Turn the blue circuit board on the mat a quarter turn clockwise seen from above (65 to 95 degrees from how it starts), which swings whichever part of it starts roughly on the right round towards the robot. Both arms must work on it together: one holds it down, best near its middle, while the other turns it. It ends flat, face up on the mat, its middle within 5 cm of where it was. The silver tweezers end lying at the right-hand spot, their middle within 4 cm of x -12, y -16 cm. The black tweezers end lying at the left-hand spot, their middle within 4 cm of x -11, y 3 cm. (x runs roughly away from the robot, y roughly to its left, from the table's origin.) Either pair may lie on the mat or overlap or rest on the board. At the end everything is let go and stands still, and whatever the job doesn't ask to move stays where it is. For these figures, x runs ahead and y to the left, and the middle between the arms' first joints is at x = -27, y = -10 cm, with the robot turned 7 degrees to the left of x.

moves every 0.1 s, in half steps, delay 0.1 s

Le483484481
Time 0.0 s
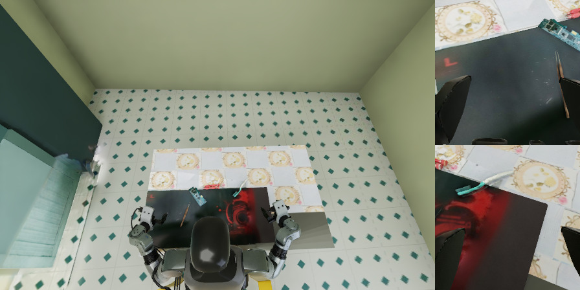C560 R569754316466559573592502540082e561742249 L432761311530561573594493467082e444745244

Le466466464
L504498500e452452455
L510496505e454446462
L508494506504502496500e456442468
L508494506504500496500e457436474
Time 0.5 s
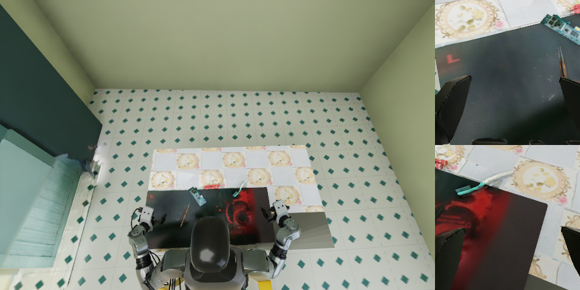C560 R569754316466559573592502540082e561742249 L432761310529562573594494468082e437737237

L502496504e455426478
Le457422482
hold
L496500500
L494502498
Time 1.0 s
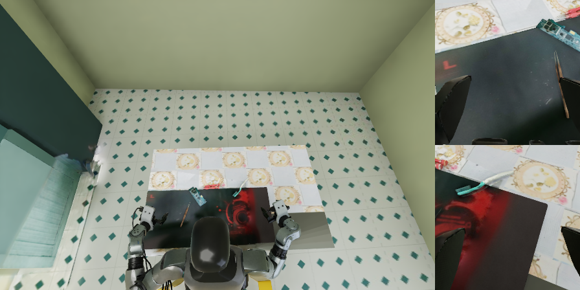C560 R569754316466559573592502540082e561742249 L433760311531560574594494466082e430727234

L494504496
L496504498
hold
hold
hold
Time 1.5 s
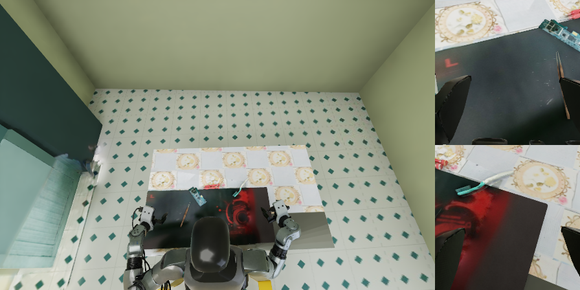C560 R569754316466559573592502540082e561742249 L432761311530561574594493468082e429724233

hold
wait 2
Le488472499
Le476444503
Le471426511
L502494504504498496500e479446511
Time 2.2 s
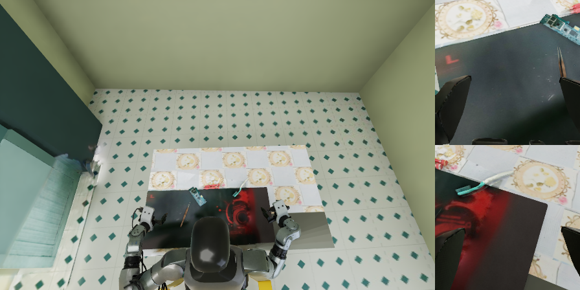C560 R569754316466559573592502540082e561742249 L432761310529563572594494467082e427719233

L500496504
hold
L496504498
L498504498
hold
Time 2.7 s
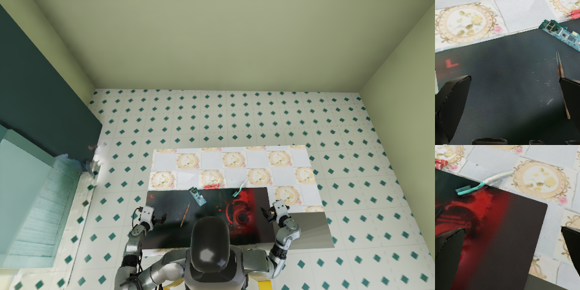C560 R569754316466559573592502540082e561742249 L432761311529561574594494468082e425714234

hold
hold
hold
hold
hold
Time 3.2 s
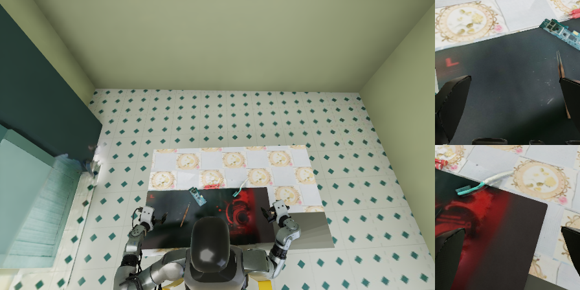C560 R569754316466559573592502540082e561742249 L432761311529561574594493468082e424713235

L510502499496496500500
L522506499492492502500
L558514499482484505490
L586520500474476507490
L622530494464470506484
L641540487458468506489
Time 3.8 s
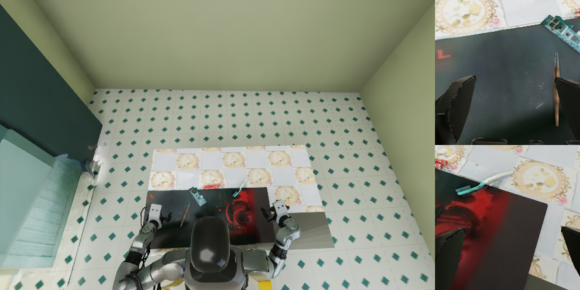C560 R569754316466559573592502540082e561742249 L441762313517569571598495481070e424715240

L652552474452472504484
L650566460446476503489
L651572452446486505484
L644566457451492510489
L638554471463498512488
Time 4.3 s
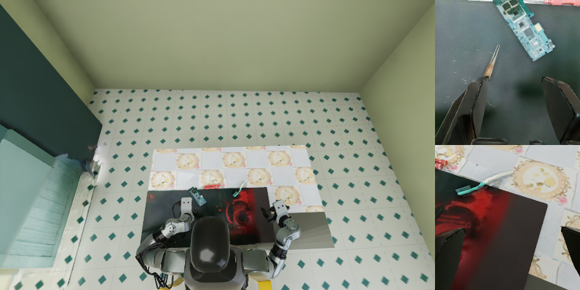C560 R569754316466559573592502540082e561742249 L474769313504585552600493503046e433735266

L635548481471502511493
L629552481475506511495
L637556475476510507500
L627544491486516509500
L618532504494520508500
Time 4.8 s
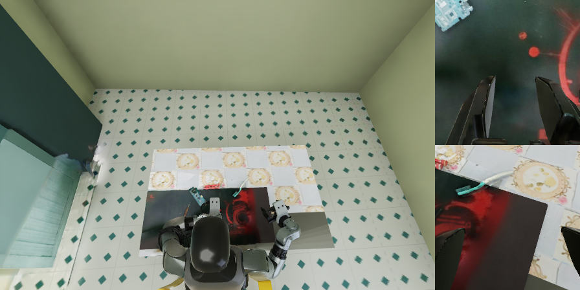C560 R569754316466559573592502540082e561742249 L505779309502594534600498500036e457738287

L596524509500522506500
L580520508502520504500
L556512507504516502500e557500487
L544504506504514500500e545504482
L523494513506508498500
